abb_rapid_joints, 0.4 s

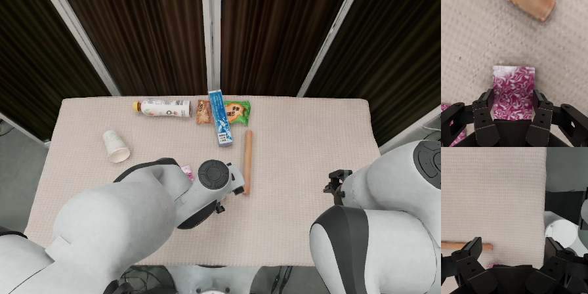R joints 0 -41 1 -153 1 113 45, 331 -242 308, 2 0 -100, -100 -1 -2, 85. L joints -22 16 -5 -145 20 164 -28, 413 35 28, 8 4 -100, -88 -47 -9, 52. Camera 214 4 914, 39 1 -92, 6 -100 1
T_ROB_R: MoveAbsJ [0.1,-41.3,1.0,-153.3,0.8,112.7,44.9], vmax, fine, tool0;
T_ROB_R: g_MoveTo 85.0;
T_ROB_L: MoveAbsJ [-21.5,16.4,-4.7,-145.2,19.7,163.7,-28.2], vmax, fine, tool0;
T_ROB_L: g_MoveTo 52.4;

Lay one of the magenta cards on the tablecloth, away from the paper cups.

T_ROB_L: MoveAbsJ [-24.4,14.8,-5.1,-146.5,20.7,163.1,-32.3], vmax, fine, tool0;
T_ROB_L: g_MoveTo 45.9;
